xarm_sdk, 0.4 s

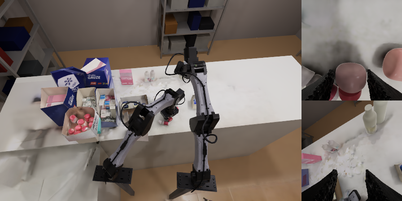R 546 -112 284, 65 16 -74, -18 -92 -35, 46. L 379 -71 16, 0 -1 -100, 60 -80 1, 53. Camera -150 14 967, 57 4 -82, 8 -100 1
right.set_servo_cartesian([545.8, -112.2, 284.3, -154.9, -34.7, -25.9])
right.set_gripper_position(417)
left.set_servo_cartesian([378.7, -71.1, 15.7, 179.3, 0.3, 37.0])
left.set_gripper_position(483)

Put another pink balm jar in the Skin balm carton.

right.set_gripper_position(407)
left.set_servo_cartesian([379.0, -71.4, 15.8, 179.2, 0.3, 36.8])
left.set_gripper_position(317)
